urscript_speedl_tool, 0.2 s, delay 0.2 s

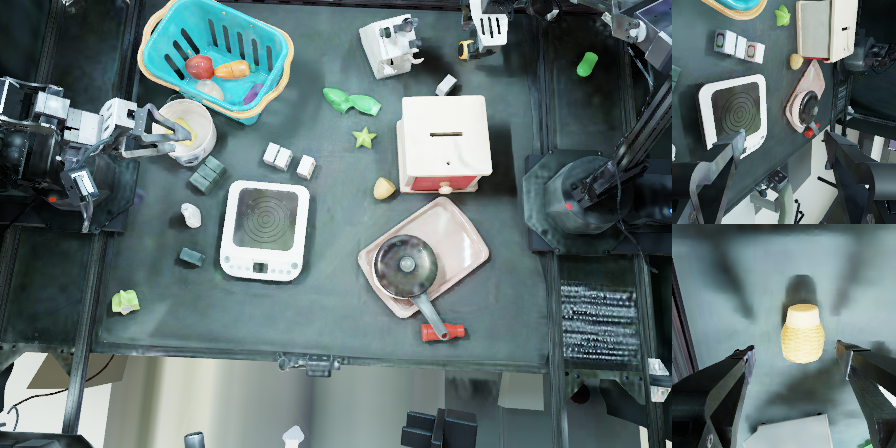R 269 907 584, 0 100 1, 6 1 -100, 62. L -242 707 286, 79 61 -5, 61 -79 -5, 62. Camera 942, 0 98 22, 100 0 0

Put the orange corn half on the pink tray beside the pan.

speedl(in_tool([0.000, 0.000, 0.000, 0.00, 0.02, -0.02]), a=5) # right
rq_move(0) # right
speedl(in_tool([0.000, 0.000, 0.000, 0.00, 0.00, 0.00]), a=5) # left
rq_move(0) # left
